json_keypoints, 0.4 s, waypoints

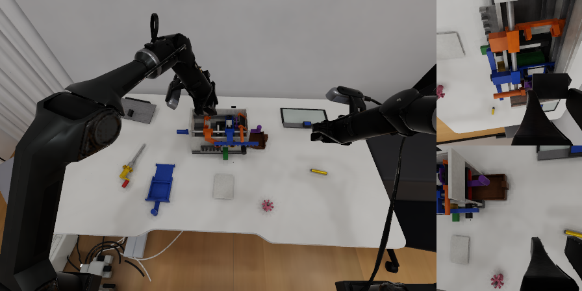R 369 -271 205, 38 26 -89, 4 -96 -26, 29. L 474 29 200, 7 -39 -92, 99 -7 10, 35. Camera 22 -2 684, 54 2 -84, 3 -100 0
{"right": {"points": [323.6, -301.5, 311.7, 368.1, -247.1, 211.3, 370.2, -294.6, 198.6]}, "left": {"points": [465.9, 75.8, 310.8, 501.1, 27.6, 203.2, 446.9, 31.4, 197.6]}}

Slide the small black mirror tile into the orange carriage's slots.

{"right": {"points": [324.3, -300.8, 311.8, 367.3, -247.5, 210.4, 369.3, -293.9, 198.2]}, "left": {"points": [483.3, 75.9, 285.6, 496.8, 24.6, 177.5, 476.8, 24.5, 176.9]}}
